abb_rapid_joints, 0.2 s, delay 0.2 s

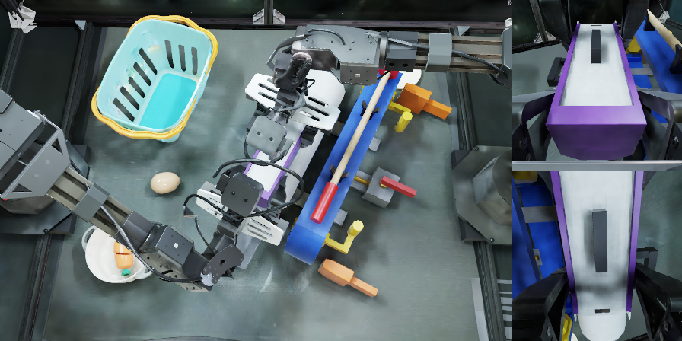R joints -9 16 -6 7 77 -74, 61 -31 152, -13 6 -99, 46 89 -1, 58. L joints -28 28 11 75 81 -126, -13 6 149, 85 -42 -32, -45 -89 -1, 58. Camera -280 9 855, 36 2 -93, 2 -100 -1
T_ROB_R: MoveAbsJ [-9.0,16.2,-5.6,6.7,77.0,-74.0], vmax, fine, tool0;
T_ROB_R: g_MoveTo 58.3;
T_ROB_L: MoveAbsJ [-27.5,27.7,11.4,74.8,81.3,-126.4], vmax, fine, tool0;
T_ROB_L: g_MoveTo 58.0;

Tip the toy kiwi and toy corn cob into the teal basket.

T_ROB_R: MoveAbsJ [-9.0,15.9,-7.0,6.6,78.7,-73.7], vmax, fine, tool0;
T_ROB_R: g_MoveTo 69.8;
T_ROB_L: MoveAbsJ [-27.5,28.0,11.5,75.2,81.3,-127.4], vmax, fine, tool0;
T_ROB_L: g_MoveTo 16.6;
